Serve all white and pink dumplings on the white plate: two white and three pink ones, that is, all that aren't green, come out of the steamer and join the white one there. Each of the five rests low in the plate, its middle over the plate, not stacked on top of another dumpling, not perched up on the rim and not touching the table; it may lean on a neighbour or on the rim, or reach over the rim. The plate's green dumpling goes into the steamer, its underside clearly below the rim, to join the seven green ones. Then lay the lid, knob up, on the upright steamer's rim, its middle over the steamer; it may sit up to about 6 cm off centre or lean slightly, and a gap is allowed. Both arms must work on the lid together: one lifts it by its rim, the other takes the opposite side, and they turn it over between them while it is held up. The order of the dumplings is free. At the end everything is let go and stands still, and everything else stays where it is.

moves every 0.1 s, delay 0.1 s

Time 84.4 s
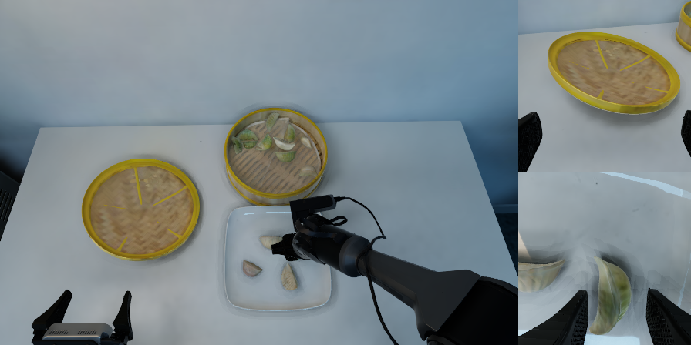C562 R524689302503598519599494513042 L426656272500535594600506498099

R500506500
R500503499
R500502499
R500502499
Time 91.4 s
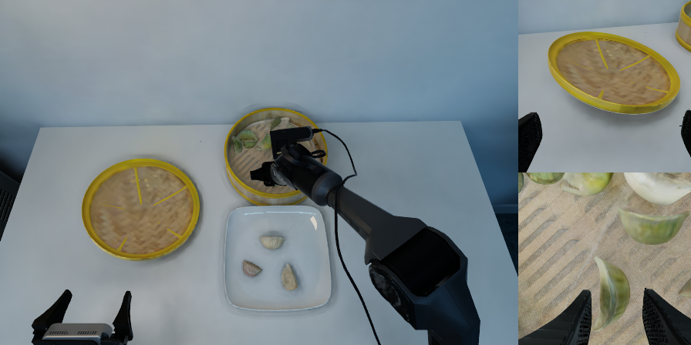C562 R512677346494592539599500515037 L426656272500535594600506498099

R537474537501487492500
R541487546501486491500
R541498547499486490500
R530505534498487491500
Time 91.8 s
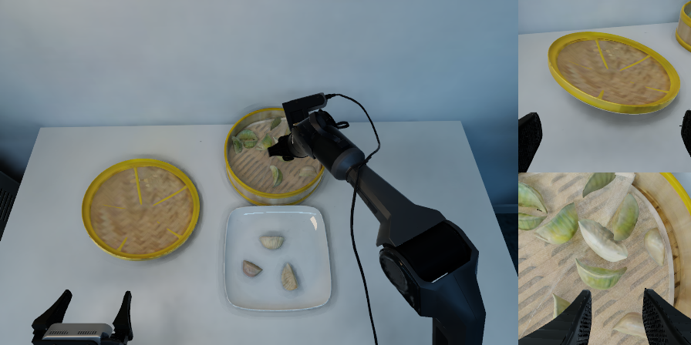C562 R522669359495591542596493527037 L426656272500535594600506498099

R520506522498488493500
R509504509498492496500
R502503502498495498500
R499502498
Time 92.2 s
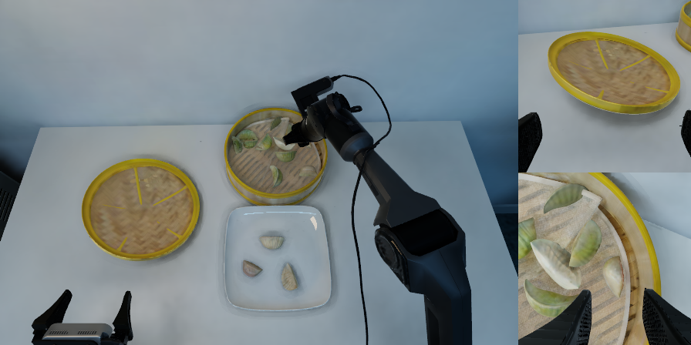C562 R528670368497591542592485537037 L426656272500535594600506498099

R498502497
R498502497
R498502497
R498502498
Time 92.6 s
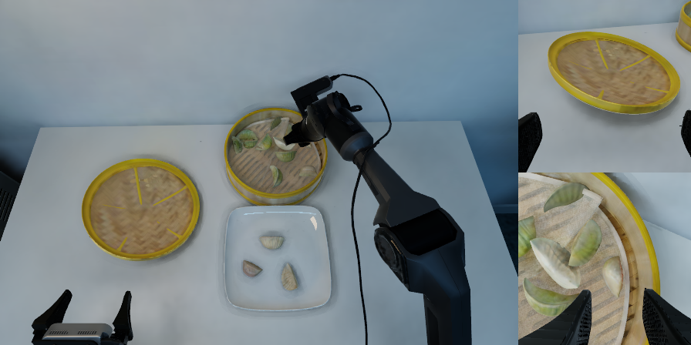C562 R528670368497591541591485538037 L426656272500535594600506498099

R499501499
hold
hold
hold
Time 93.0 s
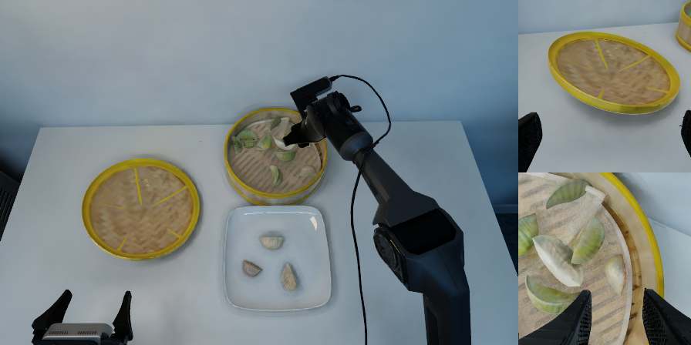C562 R528671367497592540591486539037 L426656272500535594600506498099

hold
R500507503
R500515506
R500524509
R500529513
R500526514
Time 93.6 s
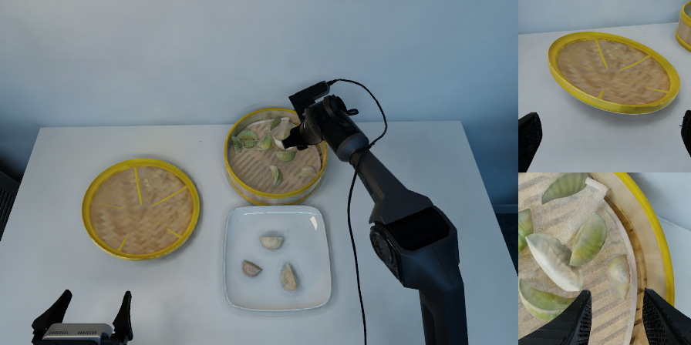C562 R528678369498592538591486539037 L426656272500535594600506498099

R500522513
R500515511
R500510510
R500504507
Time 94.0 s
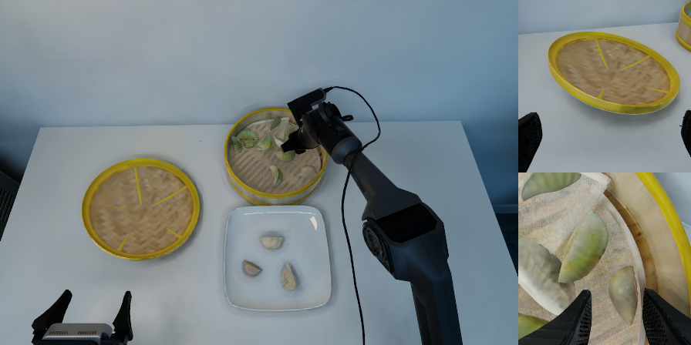C562 R528684371498592538591486539037 L426656272500535594600506498099

R500501505
R500500504
R500500503
R500500503
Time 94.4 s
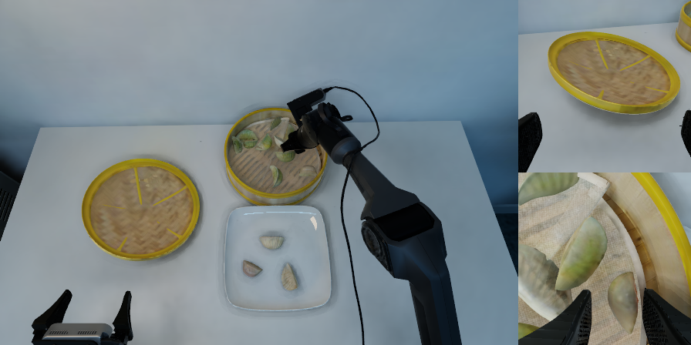C562 R528685372497592539591486539037 L426656272500535594600506498099

R501500503
R501500503
hold
hold
hold
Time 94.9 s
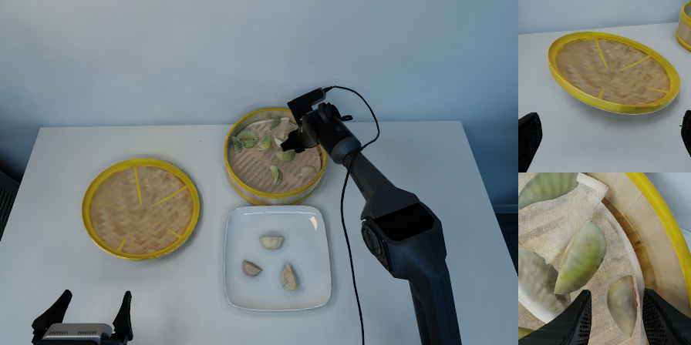C562 R528685372497592540591486539037 L426656272500535594600506498099

hold
R501500500500501500495
R500500500500501500495
R501500500500501500492
R500500500500500500492
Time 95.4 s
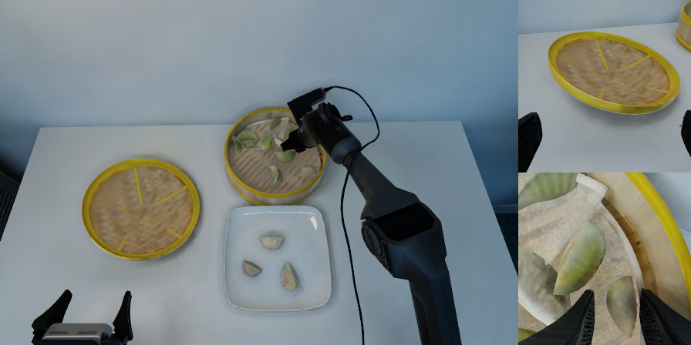C562 R528685372497592540591486539030 L426656272500535594600506498099

R500500500500500500492
R499500499500500500492
R498500499500500500492
R497501498500500500492
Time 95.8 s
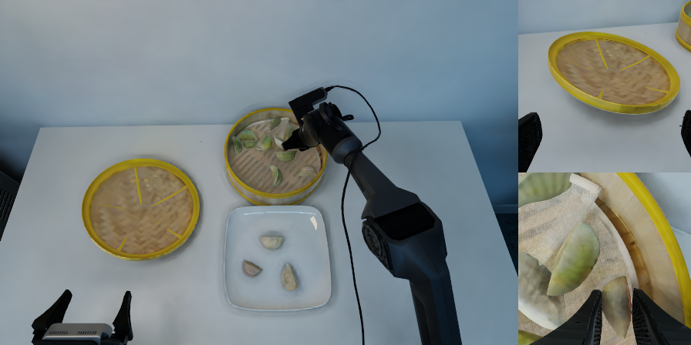C562 R528685373497592540591486538021 L426656272500535594600506498099

R498500499500500500495
R499500499500500500495
R499500499500499500506
hold
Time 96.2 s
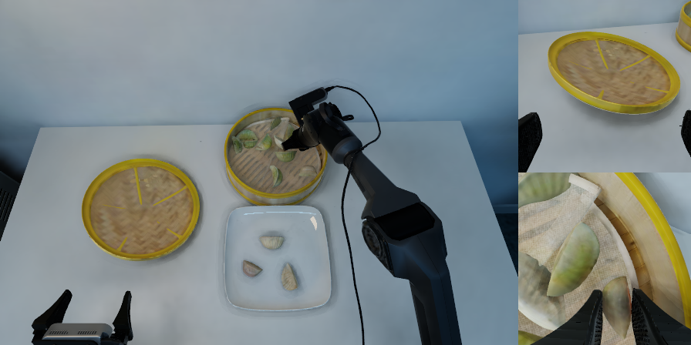C562 R529685373497592540592486538021 L426656272500535594600506498099

hold
hold
R500489495500499500500
R500479491500497500500
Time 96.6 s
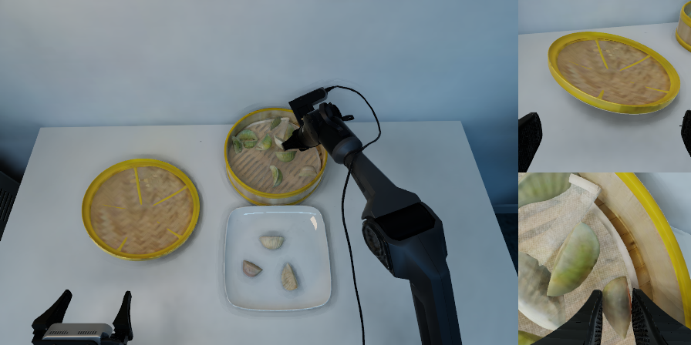C562 R529685373497591540592486538021 L426656272500535594600506498099

R500459480500493500500
R499440471500489500500
R497445451500481500500
R496457435500475500500
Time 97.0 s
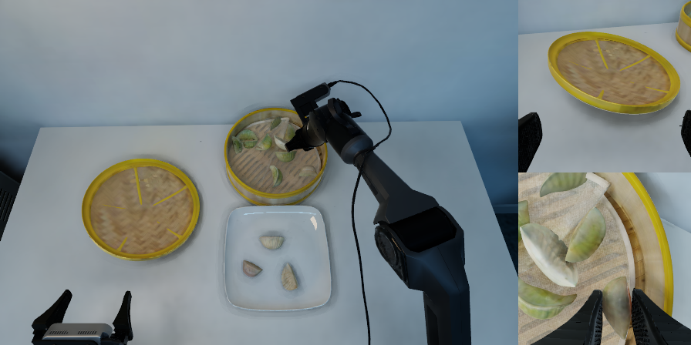C562 R529671364494592539587485548021 L426656272500535594600506498099

R494479422500470500500
R493491419501467500500
R492496419502465501500
R492496419502465501500
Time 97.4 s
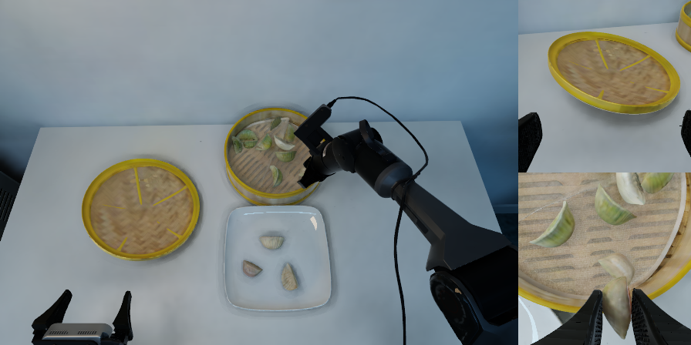C562 R529667339483593533568487572021 L426656272500535594600506498099

R491496421502465502500
R491497421502466502500
R488511437502470502500
R485524453502475501500
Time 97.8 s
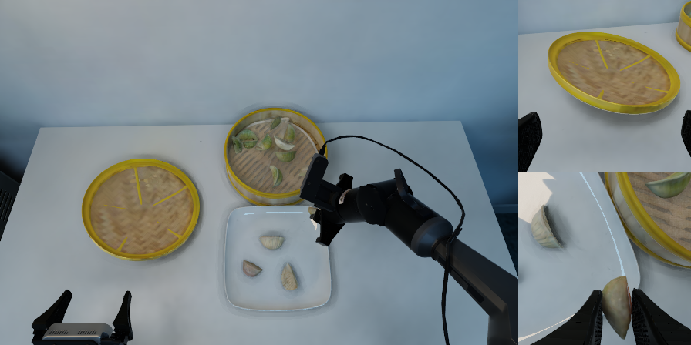C562 R528667309469592523532488594021 L426656272500535594600506498099

R482538479502482501500
R481546496502488501500
R483543507501493502500
R486538508501496501500
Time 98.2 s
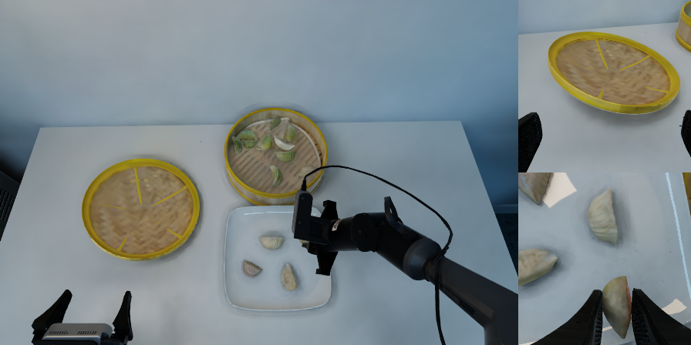C562 R522681303465592518515487598021 L426656272500535594600506498099

R490526506
R492519505500498501500
R495511503
R497506502
